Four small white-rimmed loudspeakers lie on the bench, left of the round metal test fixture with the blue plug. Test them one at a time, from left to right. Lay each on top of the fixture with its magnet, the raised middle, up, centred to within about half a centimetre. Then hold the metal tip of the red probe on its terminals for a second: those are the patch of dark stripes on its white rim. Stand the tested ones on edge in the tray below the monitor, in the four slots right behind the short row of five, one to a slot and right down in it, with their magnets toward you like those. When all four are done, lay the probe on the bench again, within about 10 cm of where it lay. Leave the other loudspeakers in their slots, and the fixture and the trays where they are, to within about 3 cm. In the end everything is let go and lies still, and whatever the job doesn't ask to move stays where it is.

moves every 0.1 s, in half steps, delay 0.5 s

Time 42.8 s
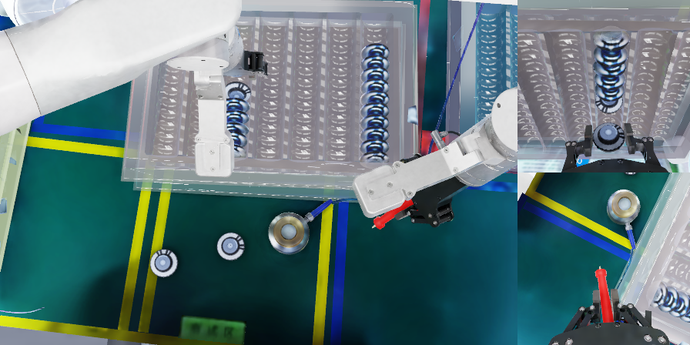C576 R530699281461590483460500592013e611611241 L474697330502597522400501504039e407610279

L498514502
L498528504
L500534500
L500532498
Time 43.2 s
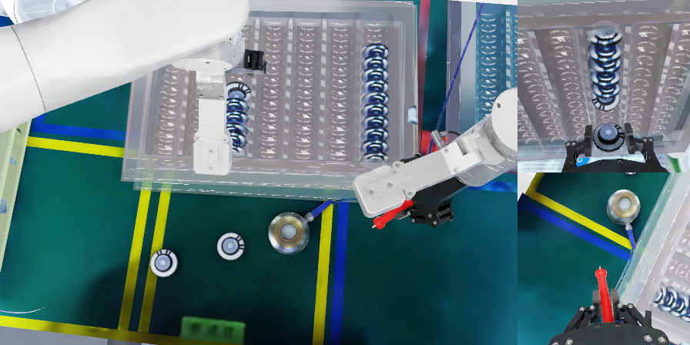C576 R530699281461590483460500592013e611611241 L474697330501597522400500505039e409609280

L499522488
L498512480
L497504474e494486499
L495502472e492484497
L497500494
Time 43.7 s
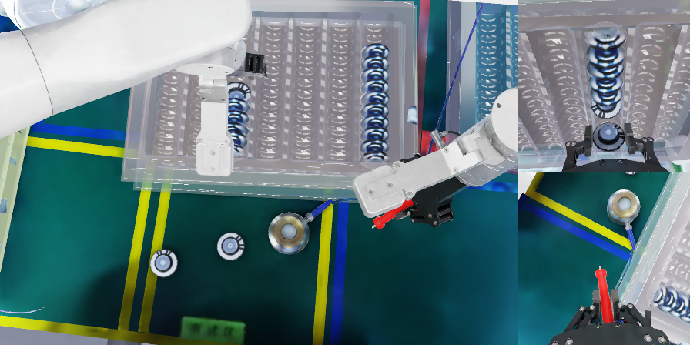C576 R530699281461590483460500592013e611611241 L474702331501597523400500504039e409610280

L497502510
L499508512
L501514506
L500514500
